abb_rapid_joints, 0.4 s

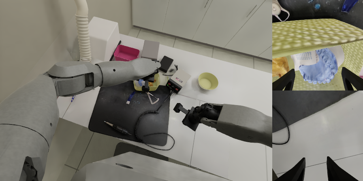R joints -63 -56 111 115 -61 -54 -7, 352 -166 142, 3 9 -100, 93 -38 0, 33. L joints 51 26 -88 -67 -53 -24 69, 594 124 61, 11 25 -96, -19 95 23, 72. Torso joints -136. Base. Head 14 66. Camera 145 72 878, 40 9 -91, 23 -97 1
T_ROB_R: MoveAbsJ [-63.1,-55.6,111.4,115.2,-61.4,-54.3,-7.3], vmax, fine, tool0;
T_ROB_R: g_MoveTo 33.0;
T_ROB_L: MoveAbsJ [51.3,25.8,-88.3,-67.3,-53.2,-24.2,68.5], vmax, fine, tool0;
T_ROB_L: g_MoveTo 71.6;
Set_torso [-136.1];
Set_base [0.0,0.0,0.0];
Set_head [14.2,65.8];

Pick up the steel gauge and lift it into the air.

T_ROB_R: g_MoveTo 32.4;
T_ROB_L: MoveAbsJ [52.8,29.4,-85.4,-73.9,-47.6,-23.2,74.7], vmax, fine, tool0;
T_ROB_L: g_MoveTo 72.7;
